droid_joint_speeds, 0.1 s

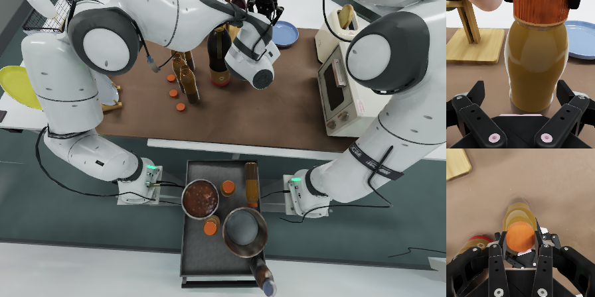R joints 30 20 -6 -84 1 104 47, 596 -121 210, 0 -3 -100, -35 -94 3, 42. L joints -28 35 -34 -101 103 122 -121, 584 -106 110, 89 2 -45, 3 -100 0, 87. Camera -119 -9 702, 32 2 -95, 7 -100 0

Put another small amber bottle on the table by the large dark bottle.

[0.03, 0.02, -0.03, 0.02, 0.01, -0.02, 0.01, 0.98, -0.01, 0.01, 0.00, 0.00, 0.01, -0.01, -0.02, 0.01]
